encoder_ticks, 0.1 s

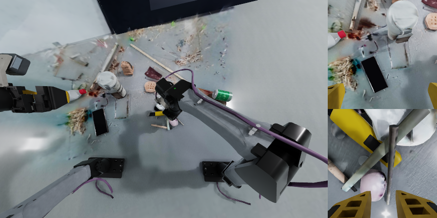R joints 42 118 92 -67 -3 -8, 279 -49 68, -6 2 -100, 76 -65 -6, 24. L joints 12 77 98 -84 6 12, 272 350 317, 48 -1 -88, -2 -100 -1, 93. Camera 160 -15 571, 28 3 -96, 3 -100 -2
2521,3387,3100,1291,2014,1958,24,2185,2920,3168,1095,2119,2183,93

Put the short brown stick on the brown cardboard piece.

2520,3386,3096,1300,2041,1974,23,2185,2920,3168,1095,2119,2183,93
